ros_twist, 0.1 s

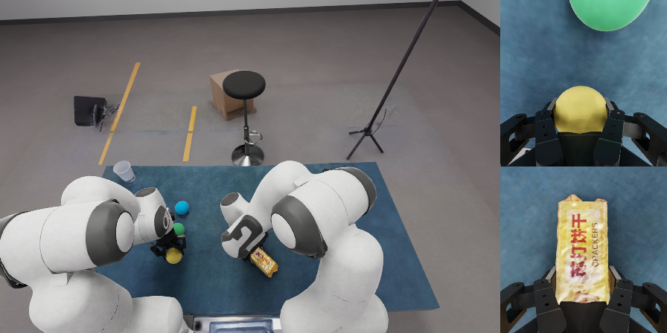R 272 -68 23, -26 -25 -93, -71 71 1, 54. L 271 262 47, -33 -10 -94, 28 -96 1, 49. Camera -90 -65 1069, 62 1 -79, -2 -100 -3

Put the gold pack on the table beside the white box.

right_twist: {linear: {x: 0.004, y: 0.001, z: 0.004}, angular: {x: 0.01, y: 0.03, z: 0.02}}
right_gripper: {position: 0.013}
left_twist: {linear: {x: -0.002, y: 0.002, z: -0.030}, angular: {x: 0.00, y: 0.00, z: 0.00}}
left_gripper: {position: 0.009}
